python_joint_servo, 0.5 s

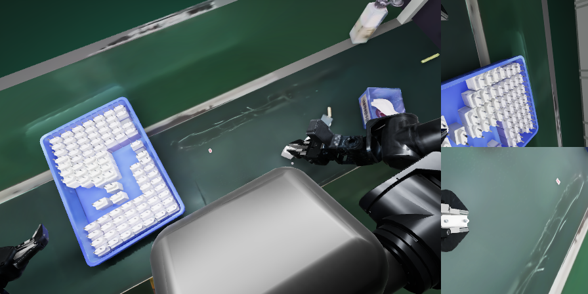R joints 25 -99 45 -124 -57 -12 -13, 237 -320 67, 50 40 -77, 62 -79 0, 14. L joints 28 25 43 -139 13 64 -49, 345 433 220, 76 -23 -61, -28 -96 1, 107. Camera 129 8 841, 28 -14 -95, -46 -89 0
right.servo_j([0.433, -1.726, 0.794, -2.156, -0.986, -0.208, -0.225])
right.gripper.move(0.014)
left.servo_j([0.481, 0.430, 0.751, -2.422, 0.218, 1.125, -0.850])
left.gripper.move(0.107)

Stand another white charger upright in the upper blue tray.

right.servo_j([0.412, -1.836, 0.788, -2.270, -1.040, -0.205, -0.254])
right.gripper.move(0.000)
